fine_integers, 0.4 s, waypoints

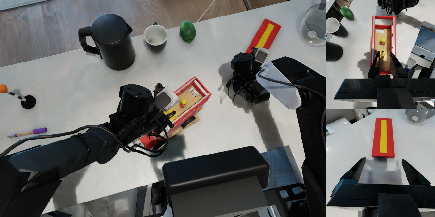R 503 -361 41, 64 -58 -50, -67 -74 0, 96. L 323 5 226, 35 -63 -69, -87 -49 1, 25. Camera 169 52 816, 26 -5 -96, -18 -98 0
50326,-36082,4110,22871,-8816,13215,9580,32272,520,22595,22210,-12958,9368,2452

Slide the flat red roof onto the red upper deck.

53596,-39011,1462,22850,-8835,13218,9590,32272,519,22594,22215,-12969,9350,2496
